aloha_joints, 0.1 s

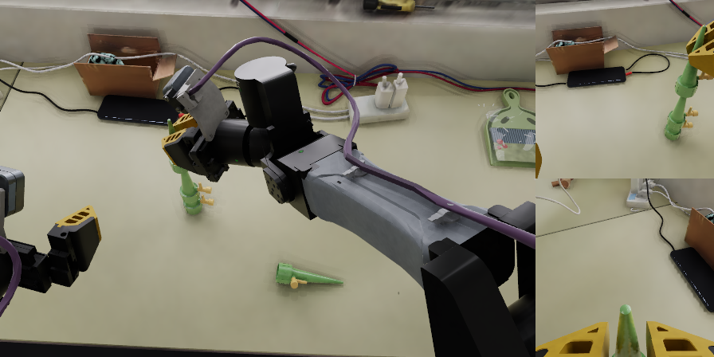R joints 35 106 73 7 -33 -14, 376 164 195, 30 88 -37, 94 -33 -3, 16. L joints 49 39 35 -29 55 28, 237 278 237, 93 -17 -32, -18 -98 1, 93. Camera 1 7 699, 53 4 -84, 8 -100 0
[0.855, 0.689, 0.618, -0.510, 0.956, 0.487, 1.00, 0.610, 1.855, 1.277, 0.121, -0.576, -0.236, 0.17]

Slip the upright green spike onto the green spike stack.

[0.855, 0.689, 0.618, -0.510, 0.956, 0.487, 1.00, 0.607, 1.866, 1.223, 0.201, -0.576, -0.237, 0.01]
